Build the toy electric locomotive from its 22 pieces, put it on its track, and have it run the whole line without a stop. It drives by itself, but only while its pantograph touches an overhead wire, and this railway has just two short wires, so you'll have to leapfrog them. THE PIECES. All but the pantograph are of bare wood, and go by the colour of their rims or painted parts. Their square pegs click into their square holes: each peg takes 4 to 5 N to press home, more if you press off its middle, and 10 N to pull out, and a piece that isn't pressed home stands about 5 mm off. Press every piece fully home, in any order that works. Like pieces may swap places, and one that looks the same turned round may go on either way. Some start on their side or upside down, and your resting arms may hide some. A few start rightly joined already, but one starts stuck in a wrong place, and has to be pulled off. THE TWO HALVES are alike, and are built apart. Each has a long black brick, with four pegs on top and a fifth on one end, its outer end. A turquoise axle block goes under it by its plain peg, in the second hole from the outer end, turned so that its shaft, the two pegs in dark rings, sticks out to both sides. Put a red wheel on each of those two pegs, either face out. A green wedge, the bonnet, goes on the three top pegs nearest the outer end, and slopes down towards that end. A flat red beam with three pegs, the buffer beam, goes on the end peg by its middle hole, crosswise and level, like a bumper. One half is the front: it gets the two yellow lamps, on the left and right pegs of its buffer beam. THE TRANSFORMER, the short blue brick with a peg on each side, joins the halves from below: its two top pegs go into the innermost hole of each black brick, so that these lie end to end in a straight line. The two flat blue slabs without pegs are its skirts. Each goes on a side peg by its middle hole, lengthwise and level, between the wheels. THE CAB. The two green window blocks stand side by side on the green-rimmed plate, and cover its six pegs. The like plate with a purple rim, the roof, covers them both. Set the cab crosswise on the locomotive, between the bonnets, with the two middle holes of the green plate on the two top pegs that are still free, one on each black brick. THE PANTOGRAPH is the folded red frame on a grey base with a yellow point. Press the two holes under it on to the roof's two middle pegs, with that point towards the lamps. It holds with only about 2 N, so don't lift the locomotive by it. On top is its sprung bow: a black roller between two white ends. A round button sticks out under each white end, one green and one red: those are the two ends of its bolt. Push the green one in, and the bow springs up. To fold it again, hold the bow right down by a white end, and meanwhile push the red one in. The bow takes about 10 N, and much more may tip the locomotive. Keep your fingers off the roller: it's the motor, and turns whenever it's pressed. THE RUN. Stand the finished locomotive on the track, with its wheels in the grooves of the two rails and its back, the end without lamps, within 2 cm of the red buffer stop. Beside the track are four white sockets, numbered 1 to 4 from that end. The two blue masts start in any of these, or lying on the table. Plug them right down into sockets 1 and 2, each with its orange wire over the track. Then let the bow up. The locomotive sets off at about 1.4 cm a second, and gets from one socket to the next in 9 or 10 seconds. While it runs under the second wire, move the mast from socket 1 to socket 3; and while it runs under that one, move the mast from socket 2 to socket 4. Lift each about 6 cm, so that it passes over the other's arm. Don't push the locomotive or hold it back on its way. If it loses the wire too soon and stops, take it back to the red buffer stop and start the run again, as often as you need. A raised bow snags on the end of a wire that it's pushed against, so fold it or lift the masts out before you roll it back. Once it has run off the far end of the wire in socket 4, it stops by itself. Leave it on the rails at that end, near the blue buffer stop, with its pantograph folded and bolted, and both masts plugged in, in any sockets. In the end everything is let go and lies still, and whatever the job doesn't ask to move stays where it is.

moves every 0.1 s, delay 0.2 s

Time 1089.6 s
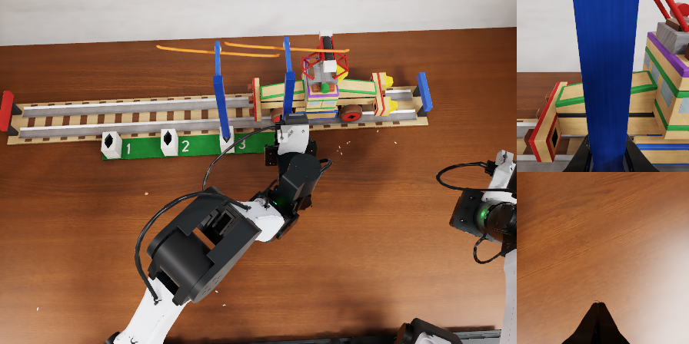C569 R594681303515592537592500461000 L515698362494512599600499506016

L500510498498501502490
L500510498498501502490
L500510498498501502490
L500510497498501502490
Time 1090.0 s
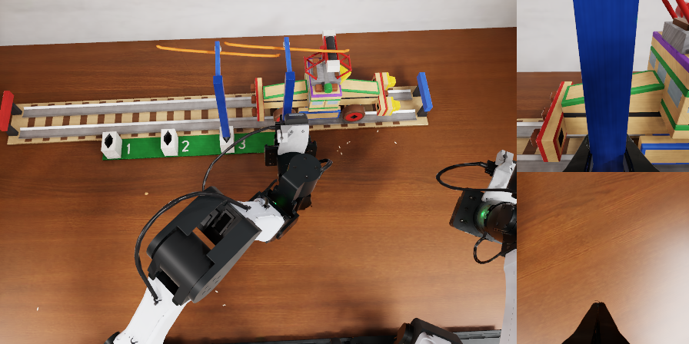C569 R594681303515592537592500461000 L515698362494512599600499506016

L500510497
L500510498
L500509498
L500509497
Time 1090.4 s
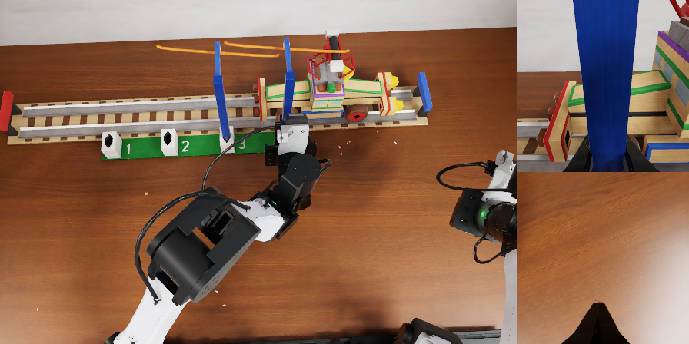C569 R594681303515592537592500461000 L515698362495513599600499505016

L500509498
L500509498
L500509497
L500509497
L500509498
L500509497
L500509498
L500509497
L500509497
L500508497
L500508497
L499508497
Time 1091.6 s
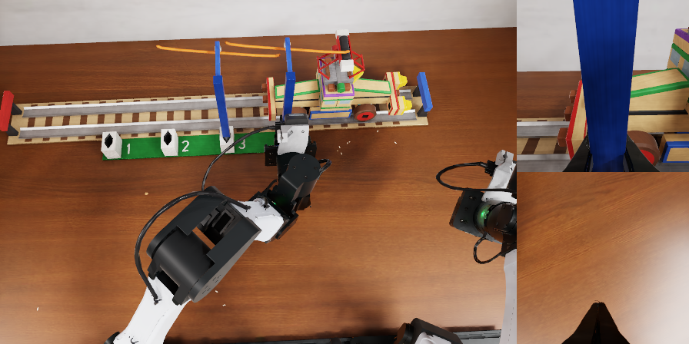C569 R594681303515592537592500461000 L515698362495513599600500505016

L499507497
L499507497
L499507497
L499506497
